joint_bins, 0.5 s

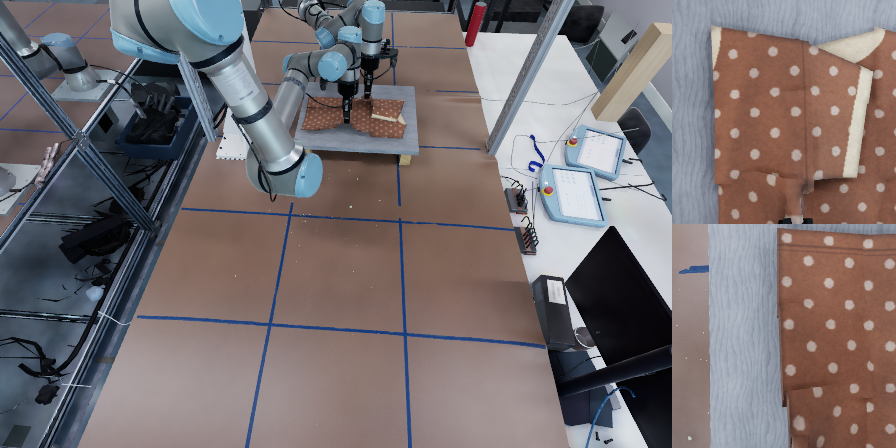R joints 28 -44 102 -111 108 -110, 386 -54 159, -1 -7 -100, 2 100 -7, 12. L joints -37 -132 -99 -83 -117 -64, 460 96 166, 0 -7 -100, -1 -100 7, 11. Camera 418 -1121 1002, -4 57 -82, 100 7 0

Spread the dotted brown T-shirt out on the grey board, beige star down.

125 151 114 103 120 127 0 119 146 116 108 114 126 0
